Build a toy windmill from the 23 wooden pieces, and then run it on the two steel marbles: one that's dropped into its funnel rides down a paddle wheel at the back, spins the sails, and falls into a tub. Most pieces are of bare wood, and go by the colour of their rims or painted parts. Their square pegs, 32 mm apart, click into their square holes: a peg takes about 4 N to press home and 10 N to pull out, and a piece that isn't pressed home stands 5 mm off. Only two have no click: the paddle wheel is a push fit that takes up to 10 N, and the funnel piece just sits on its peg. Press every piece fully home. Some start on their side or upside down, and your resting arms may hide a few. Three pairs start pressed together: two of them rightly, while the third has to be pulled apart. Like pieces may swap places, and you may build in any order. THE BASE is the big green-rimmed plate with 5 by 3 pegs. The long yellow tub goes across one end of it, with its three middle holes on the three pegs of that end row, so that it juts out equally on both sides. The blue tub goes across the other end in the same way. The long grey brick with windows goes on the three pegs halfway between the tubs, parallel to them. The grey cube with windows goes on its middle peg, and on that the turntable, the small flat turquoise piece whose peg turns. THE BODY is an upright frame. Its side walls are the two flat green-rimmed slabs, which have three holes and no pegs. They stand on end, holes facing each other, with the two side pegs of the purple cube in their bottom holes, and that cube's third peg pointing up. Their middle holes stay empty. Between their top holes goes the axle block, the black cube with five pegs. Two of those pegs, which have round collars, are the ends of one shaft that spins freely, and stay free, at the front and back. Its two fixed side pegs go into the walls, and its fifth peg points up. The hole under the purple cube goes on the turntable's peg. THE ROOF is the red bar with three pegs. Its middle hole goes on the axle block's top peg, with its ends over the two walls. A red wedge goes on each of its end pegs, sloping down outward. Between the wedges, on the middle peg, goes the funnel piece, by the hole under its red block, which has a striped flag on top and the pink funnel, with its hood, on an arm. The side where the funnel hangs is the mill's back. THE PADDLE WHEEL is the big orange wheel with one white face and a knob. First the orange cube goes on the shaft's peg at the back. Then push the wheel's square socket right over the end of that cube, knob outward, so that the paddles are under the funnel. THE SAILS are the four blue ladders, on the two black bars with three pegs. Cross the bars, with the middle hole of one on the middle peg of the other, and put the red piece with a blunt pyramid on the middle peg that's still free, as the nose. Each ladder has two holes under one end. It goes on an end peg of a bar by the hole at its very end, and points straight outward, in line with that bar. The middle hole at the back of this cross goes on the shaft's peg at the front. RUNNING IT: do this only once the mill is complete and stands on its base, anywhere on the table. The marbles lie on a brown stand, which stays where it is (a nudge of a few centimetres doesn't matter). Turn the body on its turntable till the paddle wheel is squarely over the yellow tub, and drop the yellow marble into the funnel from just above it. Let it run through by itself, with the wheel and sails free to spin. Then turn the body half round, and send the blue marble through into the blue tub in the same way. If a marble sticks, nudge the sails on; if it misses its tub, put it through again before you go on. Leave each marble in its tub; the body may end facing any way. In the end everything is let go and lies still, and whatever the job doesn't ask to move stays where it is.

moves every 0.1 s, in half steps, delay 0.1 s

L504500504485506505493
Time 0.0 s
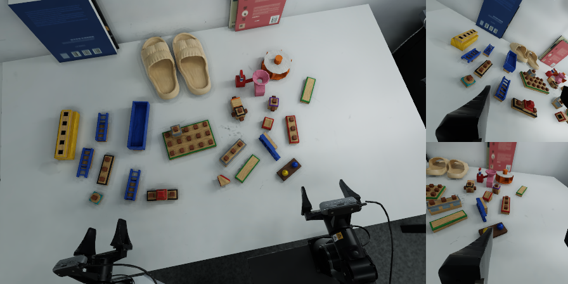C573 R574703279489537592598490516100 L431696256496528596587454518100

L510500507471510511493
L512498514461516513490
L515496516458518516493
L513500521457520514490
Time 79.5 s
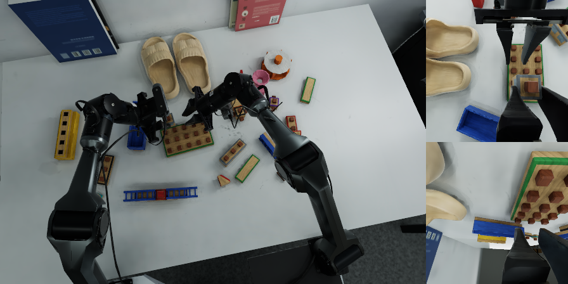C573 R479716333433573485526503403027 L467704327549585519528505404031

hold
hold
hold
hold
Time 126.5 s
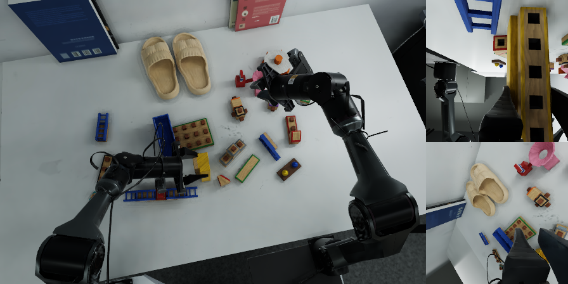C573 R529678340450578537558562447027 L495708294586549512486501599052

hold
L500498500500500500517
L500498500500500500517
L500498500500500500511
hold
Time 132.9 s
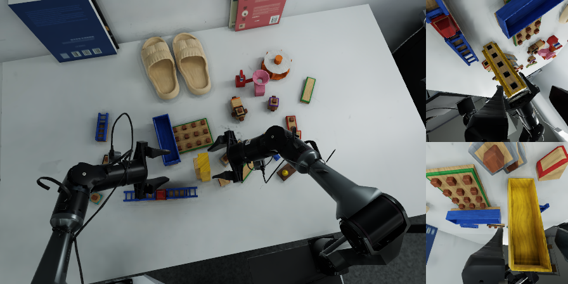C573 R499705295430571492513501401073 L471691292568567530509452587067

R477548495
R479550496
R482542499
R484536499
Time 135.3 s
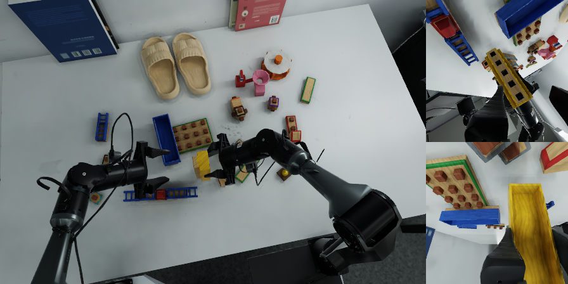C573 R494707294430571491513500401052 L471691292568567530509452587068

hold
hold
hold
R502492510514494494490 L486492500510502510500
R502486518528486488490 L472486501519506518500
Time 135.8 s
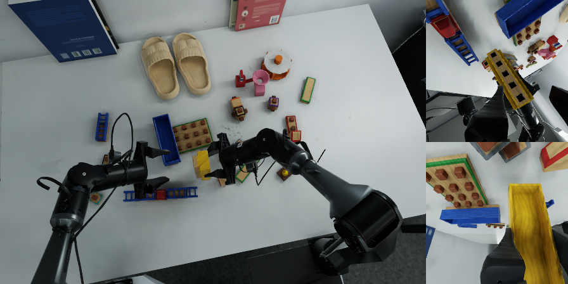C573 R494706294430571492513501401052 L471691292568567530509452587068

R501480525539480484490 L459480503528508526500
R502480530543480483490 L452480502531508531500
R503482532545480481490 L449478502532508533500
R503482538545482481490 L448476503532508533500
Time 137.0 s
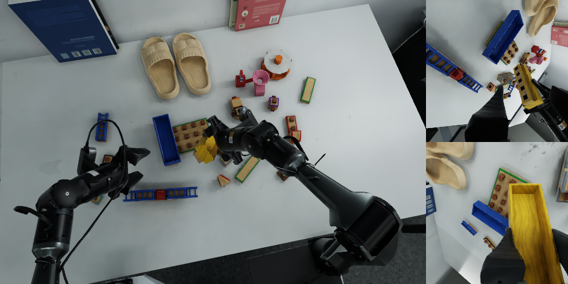C573 R499698311455586524552547429052 L457683293549573548535433566068

R496490545543480477490 L496498502
R494496544542478476490
R493500543540478475490
R492500541540476472490
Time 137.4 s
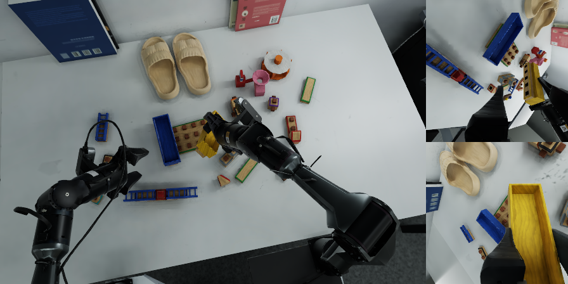C573 R500696317464585539566553446052 L456683293548573548535434566068

R489502536539474473490
R487506534537474472490
R484510529536472470490
R484514526534472469490
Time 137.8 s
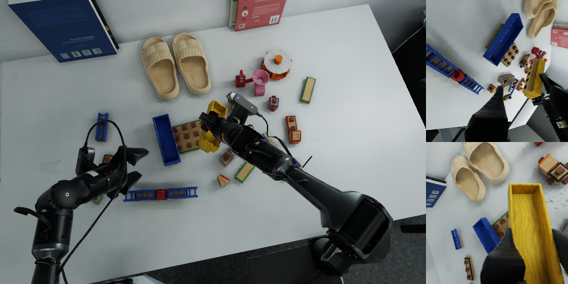C573 R501696323472582551580549465052 L456683293548573548535434566068

R481520520533470471490
R479526516531468469490
R478534512527466468490
R478542506524466465490
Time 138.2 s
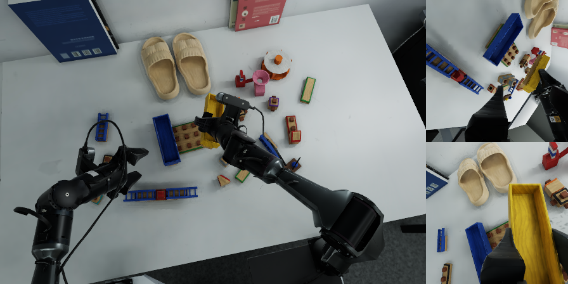C573 R500698327478576561591538485052 L456683293548573548535434566068

R476548502523464464490
R474552498521462465490
R470556494519462465490
R470556491517464467490
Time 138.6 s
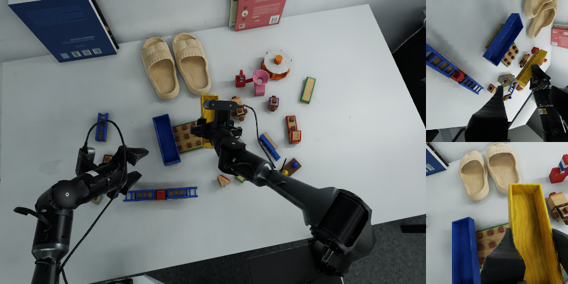C573 R498704328481572567598521506052 L456683293548573548535434566068

R476546491512472476490
R481542491505478483490
R486540492502482489490
R488540492501486490490
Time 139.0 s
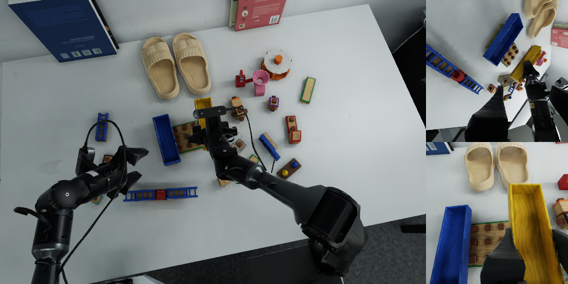C573 R495709328481570569598508519052 L456683293548573548535434566068

R488538492501488490490
R490536493501488490490
R490534490501488493490
R494532492500490494490
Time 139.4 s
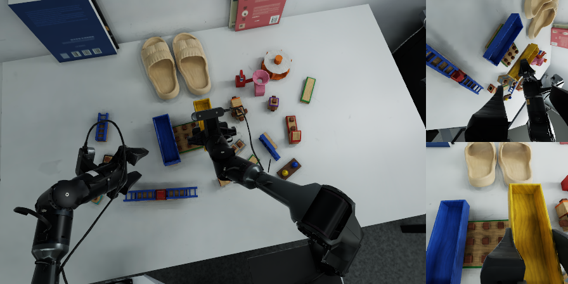C573 R495713329481569570597504522052 L456683293548573548535434566068

R496532493498494496490
R494528492497494497490
R494524492497494497490
R494520492497494497490
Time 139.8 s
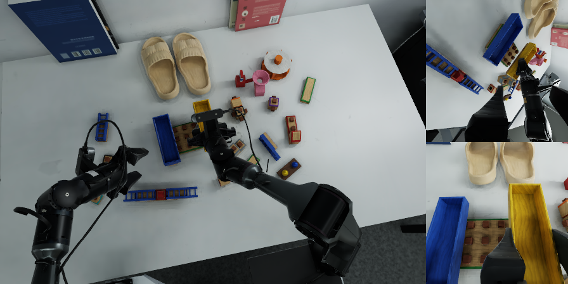C573 R495714329481569570597503524052 L456683293548573548535434566068

R495520490498494496490
R497520492498494496490
R497520492498494496490
R496516493497496497490
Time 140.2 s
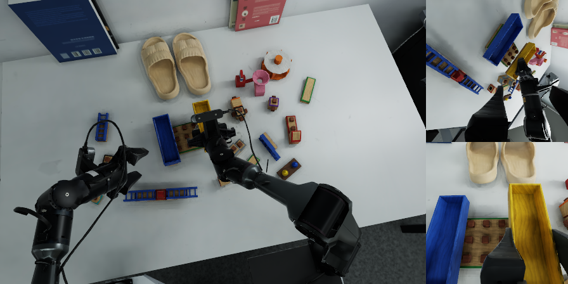C573 R495715328480569570597503524052 L456683293548573548535434566068

R497508494
R496502496
R497500497
hold
R496502496
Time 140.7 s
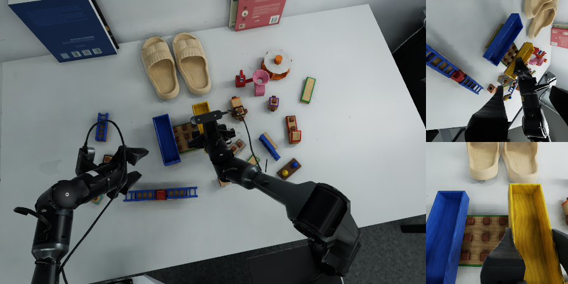C573 R494717328480570569597502526052 L456683293548573548535434566068

R493504493
R494504495
hold
hold
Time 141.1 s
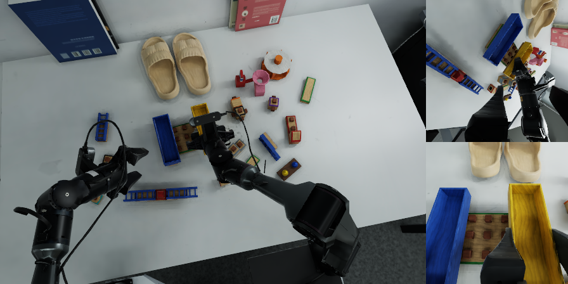C573 R494718327480570568596502527052 L456683293548573548535434566068

hold
hold
hold
hold
hold
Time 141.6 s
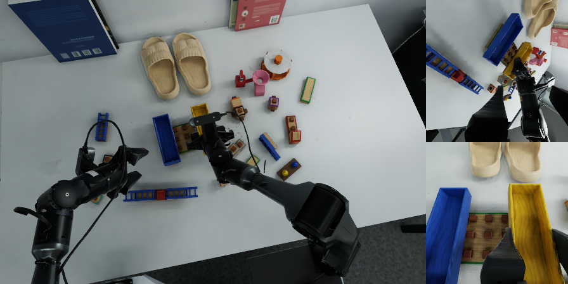C573 R494718327480570568596502526052 L456683293548573548535434566068

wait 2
R504496504
R506494508
R504494507
R503496503
R502496504
R502496504
R502494504
R502494504
R502496504
R503496503
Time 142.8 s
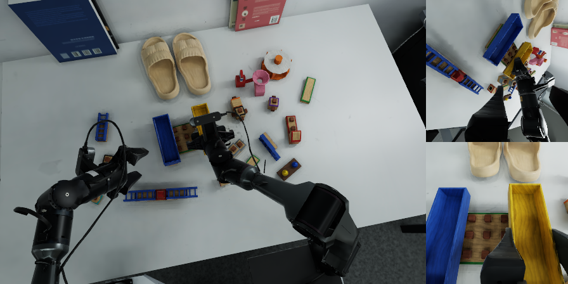C573 R494718327480570568597502526052 L456683293548573548535434566068

R500496503
R499496501
R497496500
R497496500
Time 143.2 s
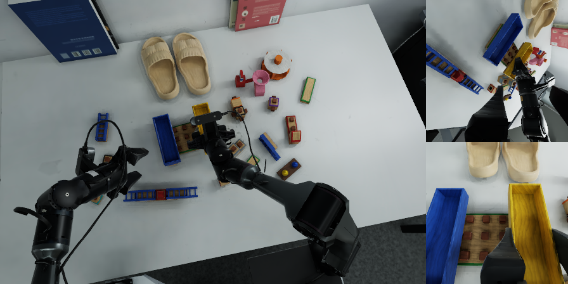C573 R494718328480570568597502526052 L456683293548573548535434566068

R497496500
R497496500
R499496499
hold
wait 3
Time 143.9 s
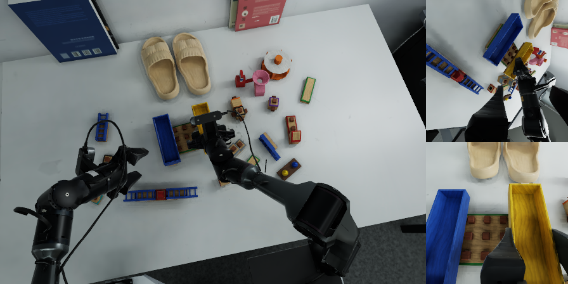C573 R494717328480570568597502526052 L456683293548573548535434566068

hold
R500506500
R500510500
R500512500
R501514499
R503516500
R504520498
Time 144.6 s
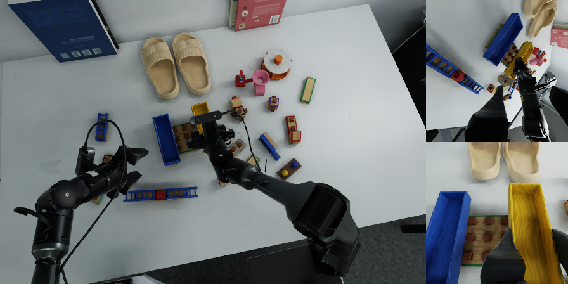C573 R494717328479569569597504526052 L456683293548573548535434566068

R501526499500498494490
R500532500500496494490
R505548494494496492490
R511560488490498490490
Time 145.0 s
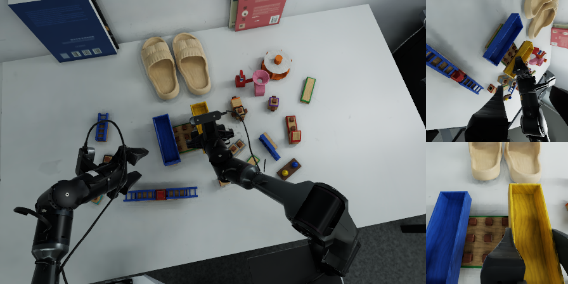C573 R493718328479569569596504526052 L456683293548573548535434566068

R514554488490500490490
R515550490493500490490
R521568484488502489490
R526584478485502486490
R529592475482502484490
R532600472481502482490
R533606471481502482490
R536610470480504481490
R537614469480504481490
R537618466477504481490
R538622465475504480490
R538624465477502478490
R540626463475504480490
R540624463475504480490
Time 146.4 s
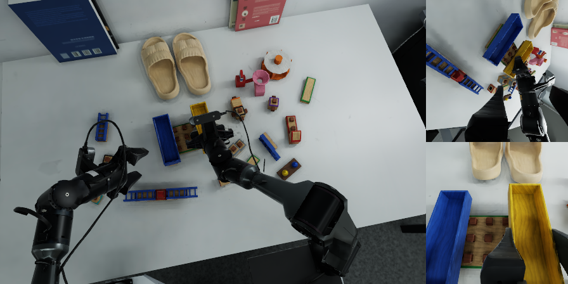C573 R493718328478569569596504527052 L456683293548573548535434566068

R538624465475504480490
R538624465475504480490
R540624463477504481490
R540624463477504481490
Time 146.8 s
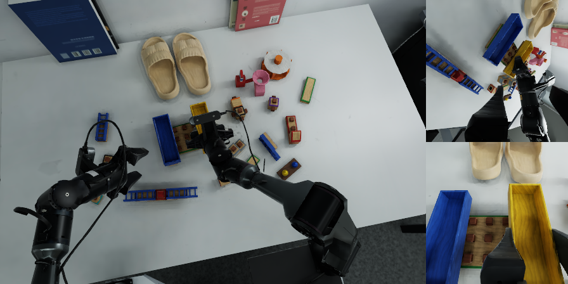C573 R493718328478569569596504527052 L456683293548573548535434566068

R540624463478504480490
R540624463475504480490
R540624463475504480490
R540624463477502478490
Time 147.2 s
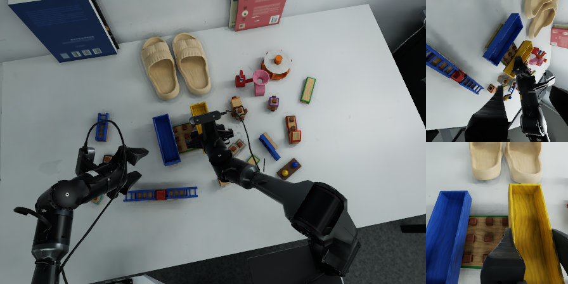C573 R493718328478569569596504527052 L456683293548573548535434566068

R540624463477502478490
R540624463477502478490
R540624463477504478490
R540624463477504481490
R500500500500500500490
hold
R505522494
R505522494
R504514496
R503506497499500499490
R501502499
R500496500500500500490
R501490496
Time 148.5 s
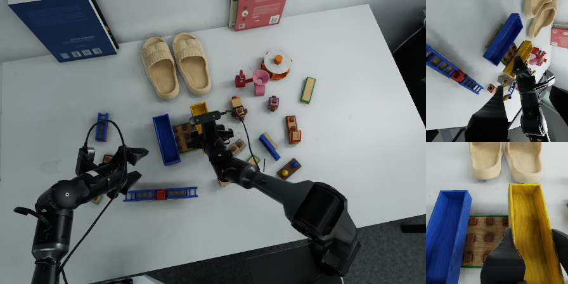C573 R493718328478569569596504527052 L456683293548573548535434566068

R504486493501498496490
R504494493
R503504494
R503510494
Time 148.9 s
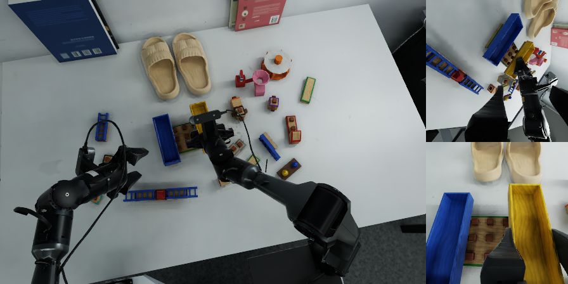C573 R493716328478569569596504527052 L456683293548573548535434566068

R504510496
R506510497
R506510497
R504510496
R504510496
R506508497
R504508498
R504508498
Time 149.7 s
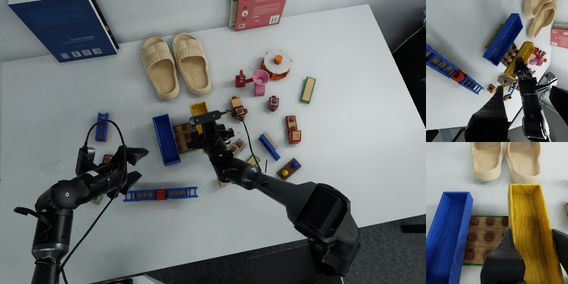C573 R493716328478569569596503527052 L456683293548573548535434566068

R503506500
R501504499
hold
hold
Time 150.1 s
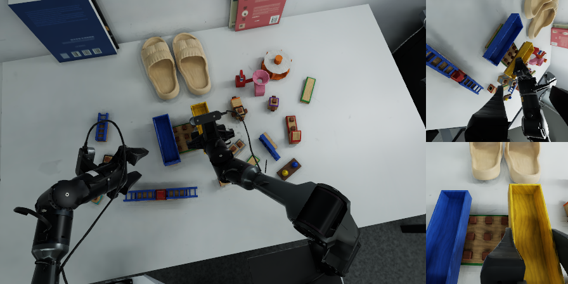C573 R494717327479569569596502527052 L456683293548573548535434566068

hold
R504504501
R506506503
R506504503
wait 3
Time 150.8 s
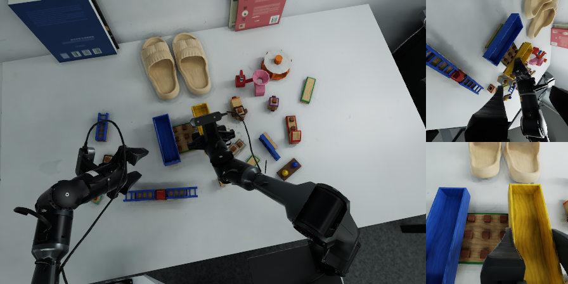C573 R494718327479569569596502527052 L456683293548573548535434566068

hold
R497502500
R497506500
R497508500
R499510499
R499508499
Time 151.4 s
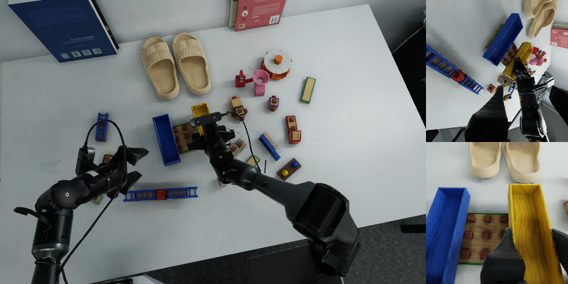C573 R494718327479569569596502527052 L456683293548573548535434566068

R499510499
R496514502497500500490
R493520504
R499534499493500499490
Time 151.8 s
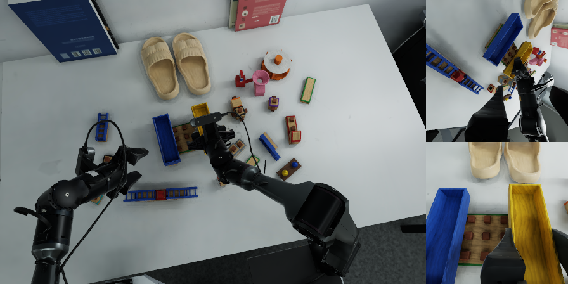C573 R494718328479569569596502527052 L456683293548573548535434566068

R505550491487500496490
R504538493491500497490
R507536496491502497490
R512554490488502495490
R516568482486502492490
R519576480483504492490
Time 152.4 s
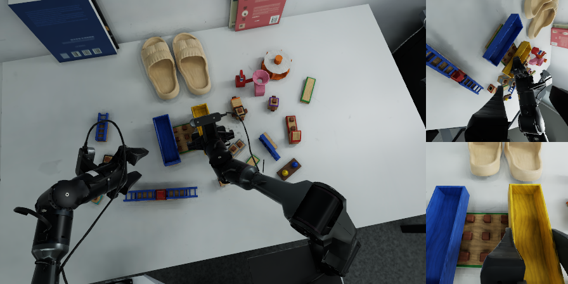C573 R494720328479569569596502527052 L456683293548573548535434566068

R522584477481502491490
R523590475480502489490
R525594474478502488490
R526598472478504488490
R527602471477502487490
R529606469477504487490
R530608468475504485490
R530606468477504487490
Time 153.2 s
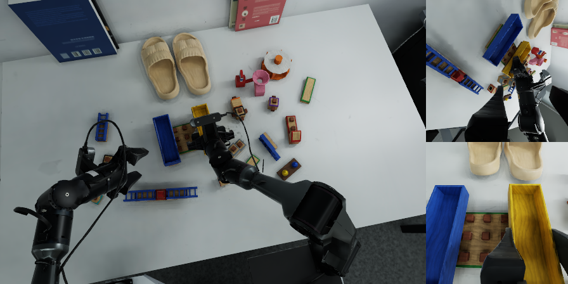C573 R494720328479570569596502527052 L456683293548573548535434566068

R530604468477504487490
R529600469477504487490
R529600469477502487490
R529600469477502487490
R529600469477504487490
R529600469477504487490
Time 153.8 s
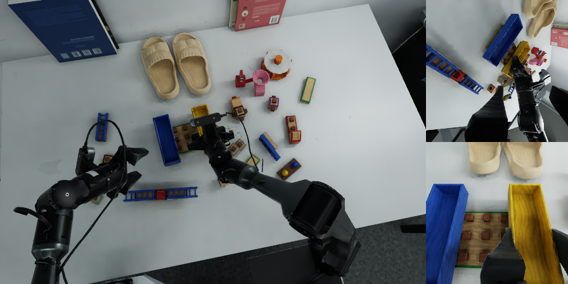C573 R494721328480570568596502527052 L456683293548573548535434566068

R529600469478502488490
R529600469480502487490
R529600469477504487490
R530600468477504487490
R529600469480502487490
R529600469478504488490
R529600469477504487490
R500500500500500500490
hold
R505518494
R503518494
R501512496
R501506499497500500490
R500502500
R499498499499500501490
R499498499499500501517
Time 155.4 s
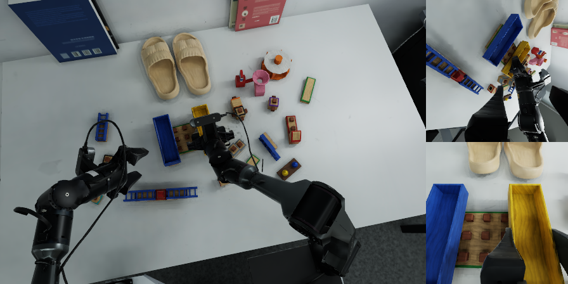C573 R494721328480570568596502527052 L456683293548573549535434566068

R499500499499500501517
R500500500499500501511
hold
hold
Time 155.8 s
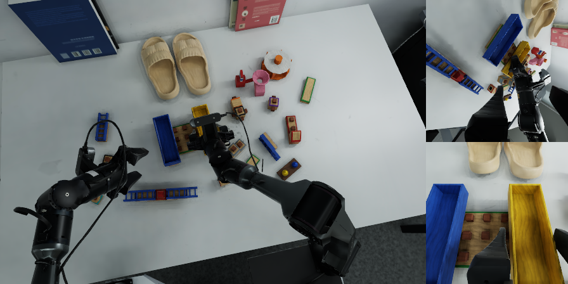C573 R494721328480570568596502527067 L456683293548573549535434566068

hold
R505462477
R510424454
R508432459
R505458474
